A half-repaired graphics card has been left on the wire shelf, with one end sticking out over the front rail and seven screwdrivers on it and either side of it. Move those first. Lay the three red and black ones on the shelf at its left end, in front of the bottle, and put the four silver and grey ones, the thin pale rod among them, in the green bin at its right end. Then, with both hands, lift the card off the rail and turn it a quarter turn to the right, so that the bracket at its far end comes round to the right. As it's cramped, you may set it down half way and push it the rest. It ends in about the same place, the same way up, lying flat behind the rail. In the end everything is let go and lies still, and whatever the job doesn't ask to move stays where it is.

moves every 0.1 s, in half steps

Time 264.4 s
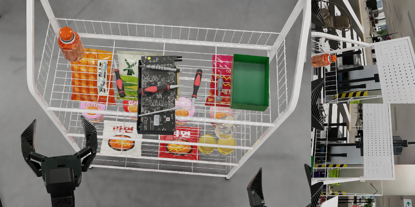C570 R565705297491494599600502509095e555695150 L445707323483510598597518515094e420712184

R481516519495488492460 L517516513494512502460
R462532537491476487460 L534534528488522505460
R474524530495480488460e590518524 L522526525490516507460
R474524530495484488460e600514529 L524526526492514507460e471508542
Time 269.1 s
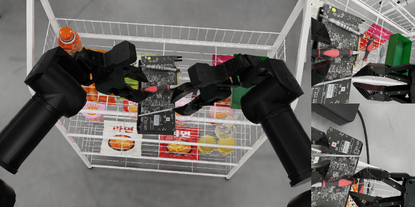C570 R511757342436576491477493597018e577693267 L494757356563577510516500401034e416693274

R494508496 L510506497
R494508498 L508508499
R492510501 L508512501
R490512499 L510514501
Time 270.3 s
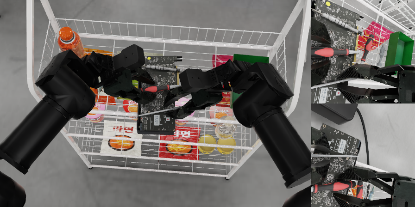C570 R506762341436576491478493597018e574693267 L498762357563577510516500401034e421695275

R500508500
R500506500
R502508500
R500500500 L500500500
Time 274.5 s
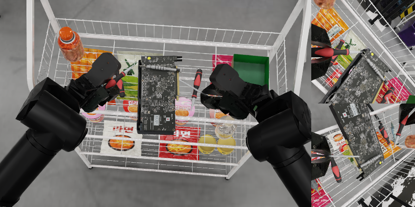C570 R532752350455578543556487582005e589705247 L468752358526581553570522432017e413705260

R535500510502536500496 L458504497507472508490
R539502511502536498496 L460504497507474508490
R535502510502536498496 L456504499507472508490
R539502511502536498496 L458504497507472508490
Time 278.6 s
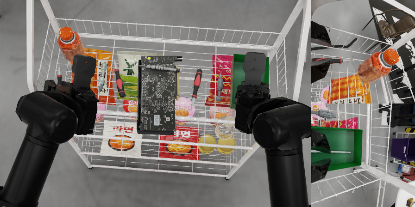C570 R570756359529575560596479480012e570712247 L429756360456566560586550509024e423712255

hold
hold
hold
R478502498498500496516 L530502498499498492507
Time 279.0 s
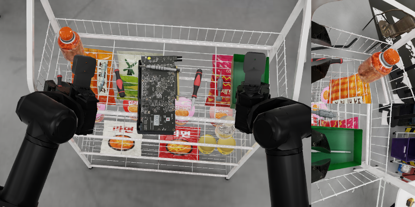C570 R570756359530575559595478479014e570712247 L430756360456567560587549509025e423712255

R455504493498500494516 L562502496501496484507
R458504495498498496512 L554504496501498488506
R468506494498498496505e501494508 L550504497501498488500e512502503
R460504495496500494500e501492512 L562502496501496484500e518500505
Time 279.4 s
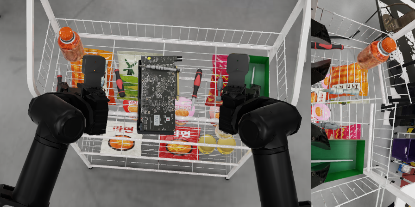C570 R561757358532575558595475480027e566712249 L441756359461570559591540512030e428714255

R468504496496498494500 L552502498499498488500
R464504496498498494500 L554502498501498486500
R461504493497500492500 L560502498501496482500
R451504493496498494500e489492515 L564504496500496478500
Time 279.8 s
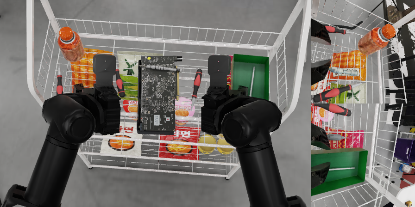C570 R553758357535575557594470482027e562711251 L453757358468574559595530514030e434715255

R462504497495498492500e499488518 L556504496500496478500e508502499
R474504498495498490500 L548504497501496480500e498500500
R468504496495498492500 L540504497501496482500
R470502496497498492500 L538502497501496480500
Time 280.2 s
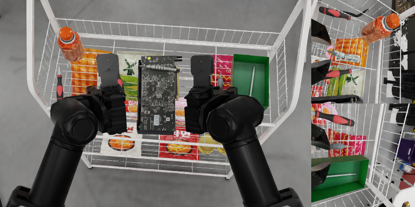C570 R547758356539574555592464484027e560709254 L462757357478578558597515517030e435715254

R474504496495498492500e493490515 L538502497501498480500
R486502497e507488514 L520500501501498488500
R492500501498500494500 L518500499501498488500e482498501
R488502499498500494500 L524500498501496484500e478496502
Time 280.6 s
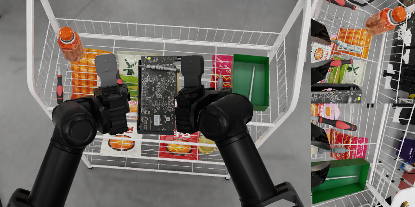C570 R544759356542574553590459485027e559707256 L467758357486580558598504519030e434716253

R484500499 L512500501499498490500
R492500499498500496500 L514500501499500488500
R490500499498500494500e499488514 L514500501501498486500
R486502499498498494500e503488514 L512500499501496488500
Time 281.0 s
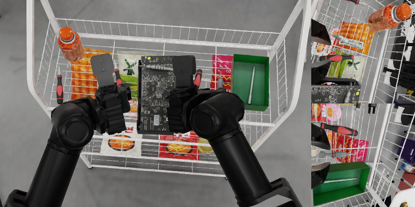C570 R541759355544573552589457486027e557706258 L469758357491581558598496520030e433716252

R494502500497498492500 L516500499501496484500e478498498
R490502499495500492500 L520498501501496480500e472496498
R490500499 L506502500501498492500
R496500498 L506500500
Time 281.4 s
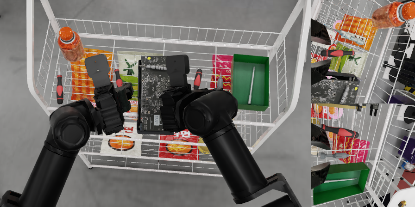C570 R539759355547572551587453487027e555704260 L472758357498581558597487522030e430716252

L504500500
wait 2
R511520513500498500500 L503522516502500496500
R522538529 L502544532501498492500
R535546536 L494560536499498492500
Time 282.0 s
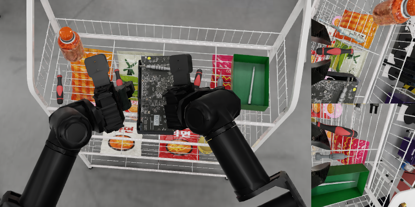C570 R542764359546572552588453488027e557703262 L473763361501580560596482522030e429715253

R533548538500498498500 L497560538501498492500e492486523
R526534524e513478521 L496544526e489488519
R519522513e513482517 L497530514
R517514515 L503518514
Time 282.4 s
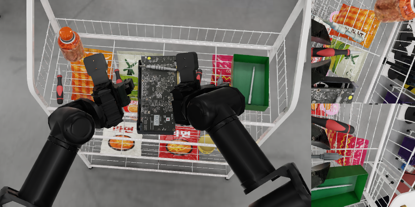C570 R546771364546572552587453489027e558699266 L472771366503580560595480523030e428714256

R509510509 L503514510
R504506504 L504508506
R498502502500498502472 L502502502500500498470e491494509
R498502500500498502472 L502500502500500498470e490494507
